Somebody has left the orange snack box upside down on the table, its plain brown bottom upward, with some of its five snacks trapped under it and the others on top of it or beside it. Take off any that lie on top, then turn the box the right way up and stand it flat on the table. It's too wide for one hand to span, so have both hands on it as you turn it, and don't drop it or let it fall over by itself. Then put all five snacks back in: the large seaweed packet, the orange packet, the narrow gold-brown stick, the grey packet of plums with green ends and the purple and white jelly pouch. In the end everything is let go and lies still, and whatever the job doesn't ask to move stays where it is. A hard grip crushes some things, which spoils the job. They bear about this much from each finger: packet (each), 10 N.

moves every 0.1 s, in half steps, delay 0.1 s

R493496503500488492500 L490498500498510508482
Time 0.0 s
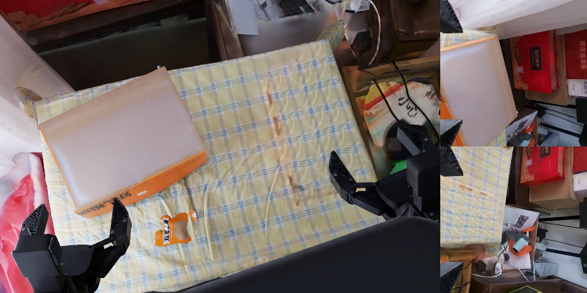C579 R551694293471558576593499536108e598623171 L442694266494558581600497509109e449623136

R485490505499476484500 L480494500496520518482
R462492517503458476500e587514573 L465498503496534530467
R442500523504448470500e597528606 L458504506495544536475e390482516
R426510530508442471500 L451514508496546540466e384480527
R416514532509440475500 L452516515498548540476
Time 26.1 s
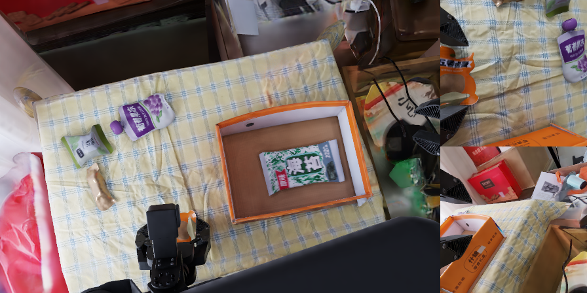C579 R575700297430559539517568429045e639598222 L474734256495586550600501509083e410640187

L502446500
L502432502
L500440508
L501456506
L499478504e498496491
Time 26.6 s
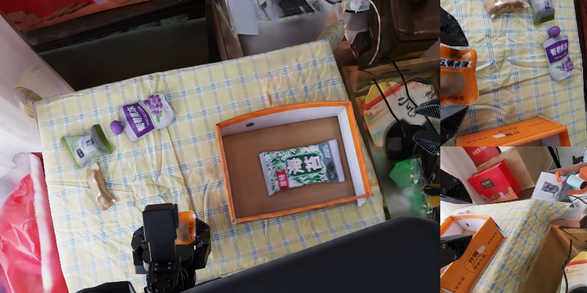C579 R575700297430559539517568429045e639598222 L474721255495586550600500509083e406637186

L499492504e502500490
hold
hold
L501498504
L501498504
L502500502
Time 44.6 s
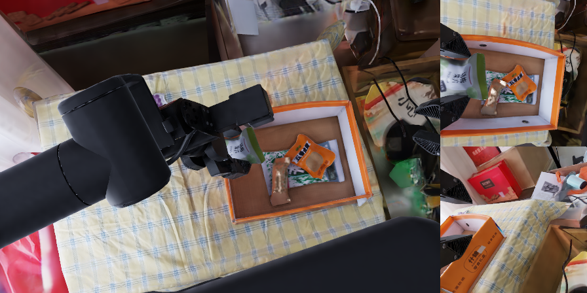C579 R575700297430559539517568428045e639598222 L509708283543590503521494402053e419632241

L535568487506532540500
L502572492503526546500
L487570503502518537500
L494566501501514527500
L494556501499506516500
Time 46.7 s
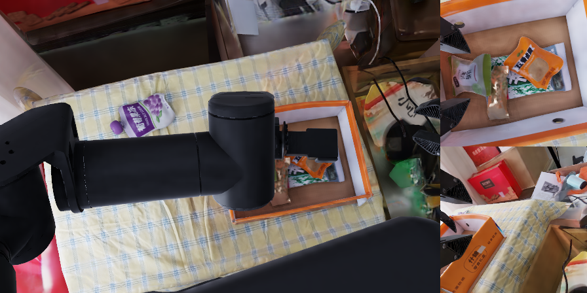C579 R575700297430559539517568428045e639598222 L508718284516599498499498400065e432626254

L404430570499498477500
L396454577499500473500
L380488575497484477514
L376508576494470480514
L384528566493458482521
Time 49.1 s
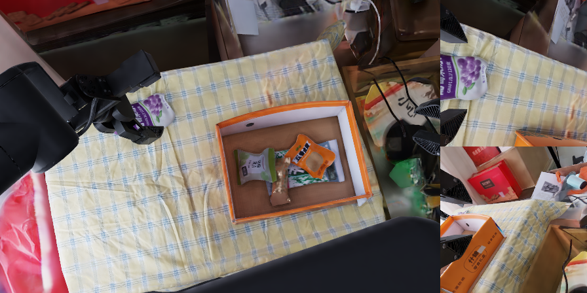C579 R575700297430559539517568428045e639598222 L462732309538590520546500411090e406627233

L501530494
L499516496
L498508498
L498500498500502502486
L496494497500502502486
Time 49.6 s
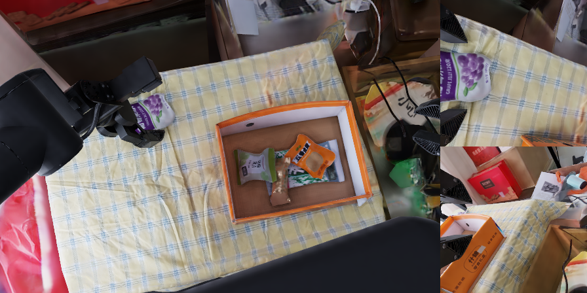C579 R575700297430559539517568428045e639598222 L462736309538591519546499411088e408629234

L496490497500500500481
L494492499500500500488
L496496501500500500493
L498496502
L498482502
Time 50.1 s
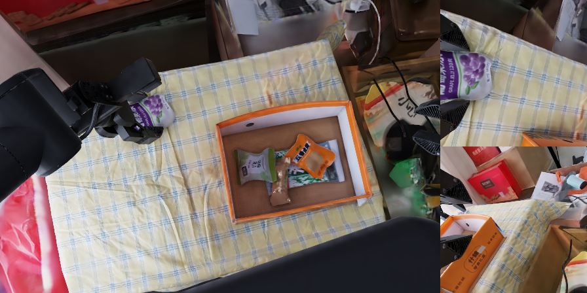C579 R575700297430559539517568428045e639598222 L462735308538591519546499411070e407628233

L498466502
L501442506
L500426508
L500436508
L500452508e488490491
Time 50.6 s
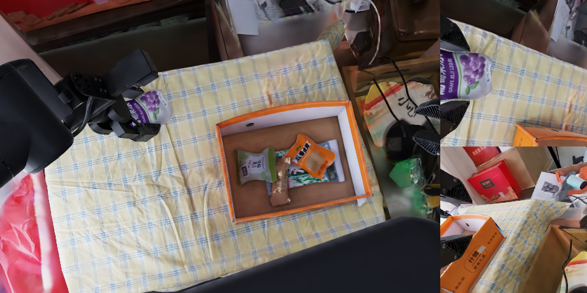C579 R575700297430559539517568428045e639598222 L462723308538591519546499411070e403624232

L500478502e495500493
L501492504
hold
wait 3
L522482494500504500500
L546466487500508500500
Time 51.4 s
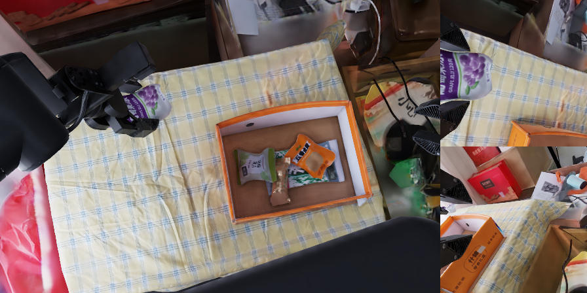C579 R575700297430559539517568428045e639598222 L464718307538591518545499411070e403624233

L588456479502512500500
L616458473502514500500
L638462465500516498500
L634468466500514498500
L634478464500514498500
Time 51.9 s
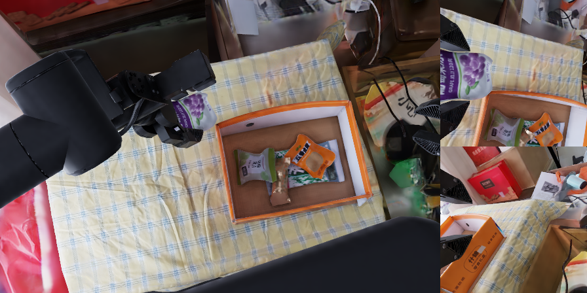C579 R575700297430559539517568428045e639598222 L489710300539591514536499407070e411627239

L634486462500514498500
L637494461500514498500e588544528
L635502459500514498500e595542524
L631516458498512498500
L624528462500512500500
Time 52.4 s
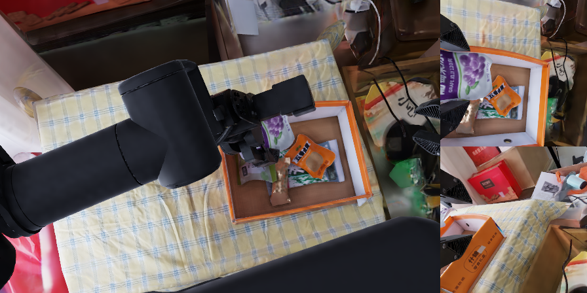C579 R575700297430559539517568428045e639598222 L523709292541590511525500403070e431635246

L603544464498510502500
L588554467498510500500
L555562481
L534564485
L514554491
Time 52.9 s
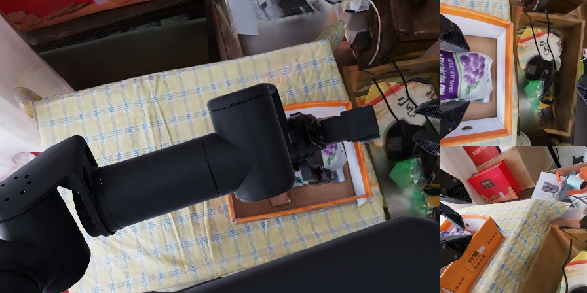C579 R575700297430559539517568428045e639598222 L542722286542590508519499402070e447640247

L507544493
L503524496500502502513
L501508496500502502513
L502500498500500500510
hold
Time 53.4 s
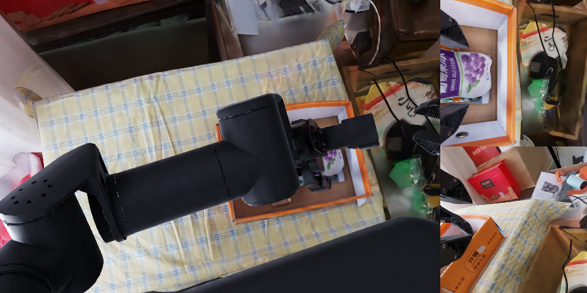C579 R575700297430559539517568428045e639598222 L543727285542591507518499402081e450641246

hold
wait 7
L500472500
L498442500
L465424509513498499500
L429424518523496497500
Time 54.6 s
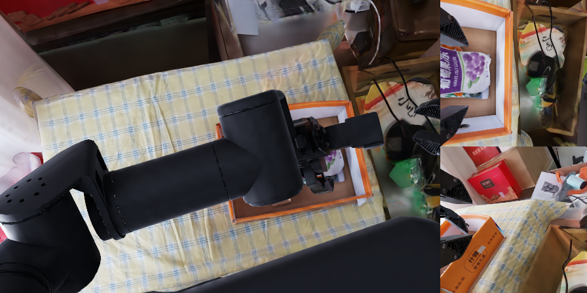C579 R575700297430559539517568428045e639598222 L541718286542590510519502402082e444641244

L393442515522484494500
L383450513518474491500
L372464508513466488500
L375466511509462486500
L369474512506460483500
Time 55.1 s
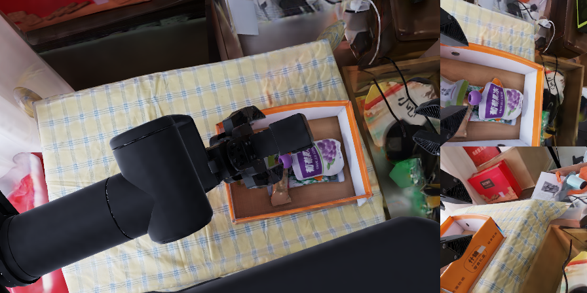C579 R575700297430559539517568428045e639598222 L507706291543583536546515412082e418640224

L370474514506460479500
L373484512502460480500
L384488509496462479500
L404494509491468482500
L418502510490474488500
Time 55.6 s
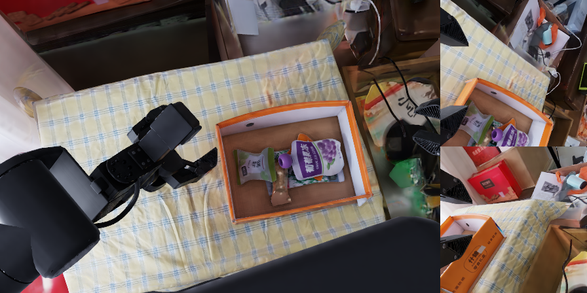C579 R575700297430559539517568428045e639598222 L481702293543577548571504430082e404636204

L458502508493486493500
L483502503
hold
hold
hold
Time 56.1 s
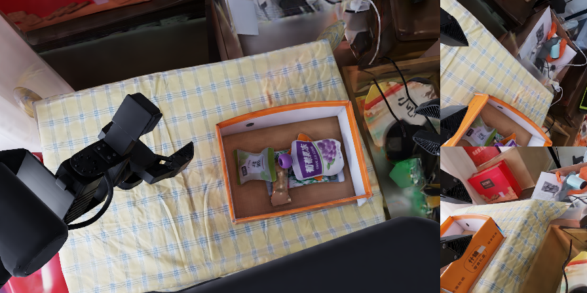C579 R575700297430559539517568428045e639598222 L476703294542577548575500434082e401634200

hold
hold
hold
hold
hold
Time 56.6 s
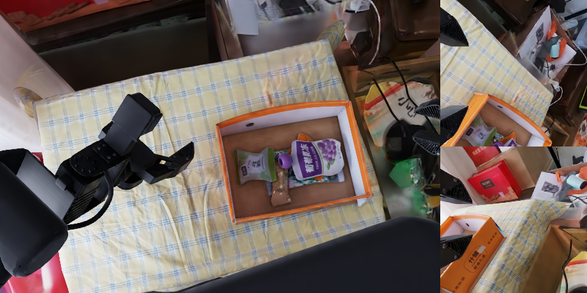C579 R575700297430559539517568428045e639598222 L476702294543577548575500434082e401634200

hold
hold
hold
hold
hold
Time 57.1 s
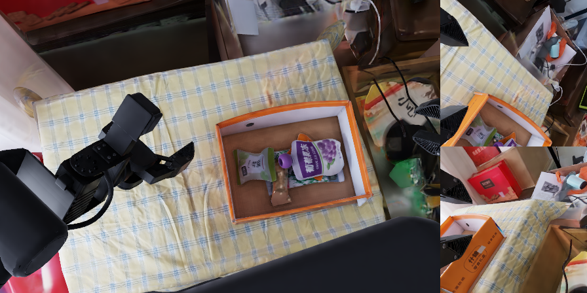C579 R575700297430559539517568428045e639598222 L476702294543577548575500434082e401634200

done
